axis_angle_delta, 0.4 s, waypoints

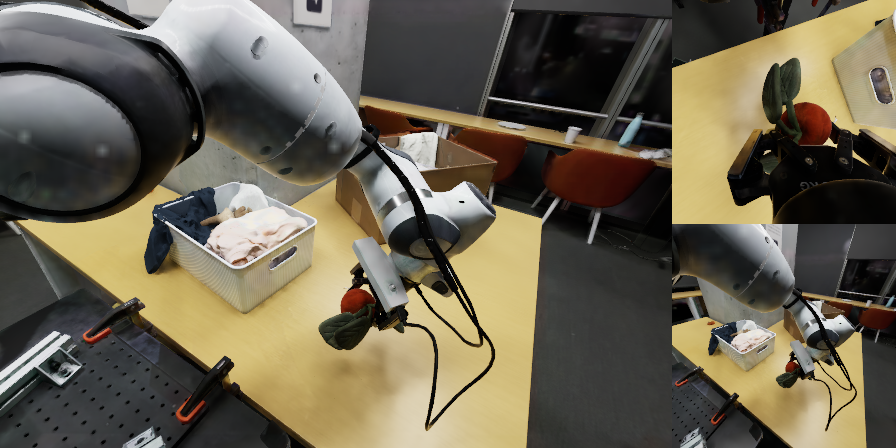R 611 -249 121, -12 45 -88, 48 81 35, 78. Camera 170 -429 624, 74 42 -53, 53 -84 7

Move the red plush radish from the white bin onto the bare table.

position: 0.6 -0.6 -4.4; rotation: 0.66 -0.59 -0.46 1.5; gripper: 3.7
